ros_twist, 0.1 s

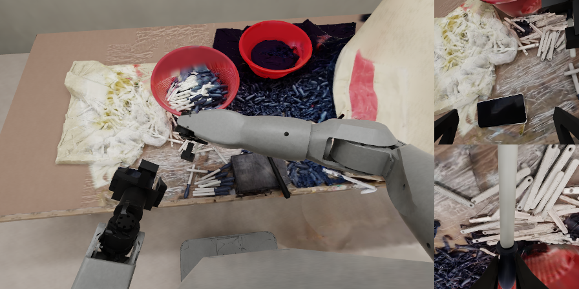R 537 84 108, 30 -12 -95, 42 91 2, 16. L 358 252 238, 77 0 -63, -33 -85 -41, 89. Base. Head -6 66. Camera 165 55 841, 41 -4 -91, -10 -100 0

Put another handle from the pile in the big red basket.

right_twist: {linear: {x: 0.008, y: -0.010, z: 0.249}, angular: {x: 0.17, y: -0.07, z: -0.69}}
right_gripper: {position: 0.009}
left_twist: {linear: {x: 0.000, y: 0.000, z: 0.000}, angular: {x: 0.00, y: 0.00, z: 0.00}}
left_gripper: {position: 0.089}
cmd_vel: {linear: {x: 0.000, y: 0.000}, angular: {z: 0.00}}
head: {pan: 0.00, tilt: 0.00}
